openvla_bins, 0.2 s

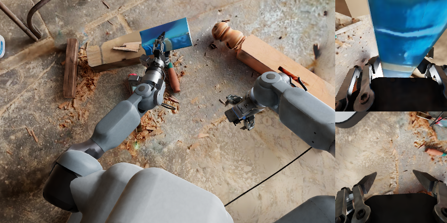R 250 22 1186, -16 29 94, -53 -83 16, 99. L -5 -296 1288, 26 -83 50, -26 -56 -79, 79. Camera 1431, 0 -19 -98

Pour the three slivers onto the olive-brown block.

128 128 128 128 128 128 252 135 128 132 126 117 131 138
